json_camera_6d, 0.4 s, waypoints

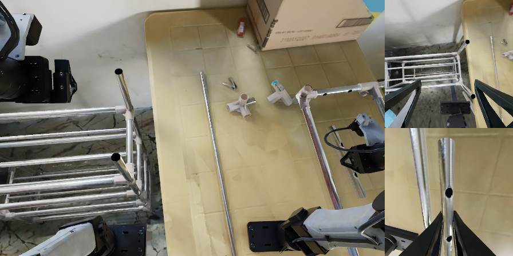R 417 88 652, -19 24 95, 97 -12 23, 20. L -266 -75 435, -4 -6 100, 100 -1 4, 98. Camera 686, 2 -38 -92
{"right": {"position": [0.417, 0.088, 0.652], "rotation": [-0.170, -0.962, 0.213, 0.967, -0.121, 0.225], "gripper": 0.020}, "left": {"position": [-0.266, -0.075, 0.435], "rotation": [-0.009, -0.998, -0.060, 0.999, -0.011, 0.037], "gripper": 0.098}}

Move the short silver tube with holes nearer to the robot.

{"right": {"position": [0.410, 0.083, 0.622], "rotation": [-0.168, -0.960, 0.222, 0.964, -0.112, 0.243], "gripper": 0.015}, "left": {"position": [-0.266, -0.075, 0.435], "rotation": [-0.009, -0.998, -0.060, 0.999, -0.011, 0.037], "gripper": 0.098}}
